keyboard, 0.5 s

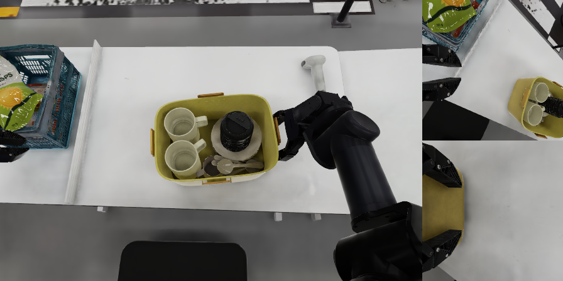R 144 798 285, -42 91 -4, 7 -1 -100, 80. L -499 603 217, 44 87 24, 48 0 -88, 21. Camera 845, -5 94 35, 100 5 0

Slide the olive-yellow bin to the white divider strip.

R> a19 s1 L> x1
